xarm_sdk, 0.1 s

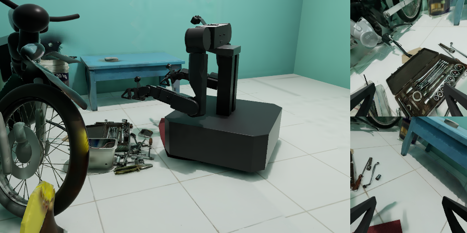R 558 -238 336, 93 -1 -36, 10 -95 29, 99. L 552 246 331, 94 3 -35, -9 -94 -32, 99. Base. Camera -515 1788 879, 41 -85 -34, -90 -44 0
right.set_servo_cartesian([557.8, -238.4, 335.5, 140.7, -62.3, 41.9])
right.set_gripper_position(844)
left.set_servo_cartesian([551.9, 245.7, 330.7, -138.0, -61.7, -43.9])
left.set_gripper_position(845)
base.move(0.0, 0.0, 0.0)

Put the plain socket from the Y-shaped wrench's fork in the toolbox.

right.set_servo_cartesian([558.0, -238.3, 335.8, 140.7, -62.3, 41.9])
base.move(9.9, 2.3, -0.8)
